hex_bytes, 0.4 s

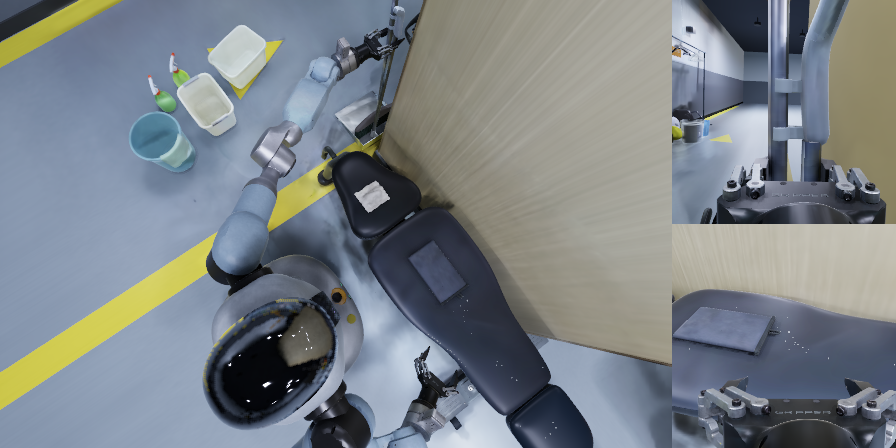R 332 1069 -208, 52 59 62, 76 2 -66, 104. L 211 963 851, 85 3 53, 53 -2 -85, 50. Camera 1634, 0 98 20, 100 0 0

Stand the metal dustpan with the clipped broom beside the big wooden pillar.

8008008008008008000006EA8008068038087F4E8D
